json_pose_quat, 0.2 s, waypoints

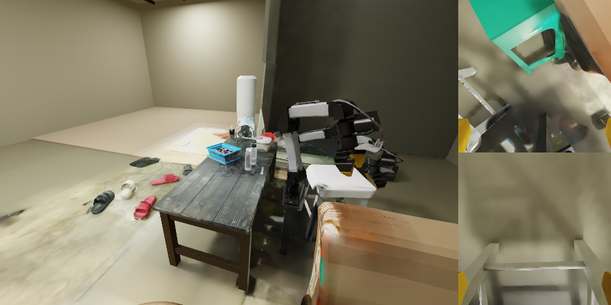R -496 -45 380, -29 -8 -95, -16 99 -3, 94. L -207 441 676, -35 14 -93, 53 85 -6, 93. Camera 46 1212 1025, 29 -87 -39, -95 -32 0
{"right": {"position": [-0.496, -0.045, 0.380], "rotation": [0.147, 0.078, -0.986, 0.028], "gripper": 0.094}, "left": {"position": [-0.207, 0.441, 0.676], "rotation": [0.190, -0.274, -0.942, -0.021], "gripper": 0.093}}

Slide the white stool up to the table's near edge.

{"right": {"position": [-0.477, -0.036, 0.378], "rotation": [0.108, 0.075, -0.991, 0.017]}, "left": {"position": [-0.148, 0.508, 0.692], "rotation": [0.184, -0.437, -0.876, -0.093], "gripper": 0.094}}
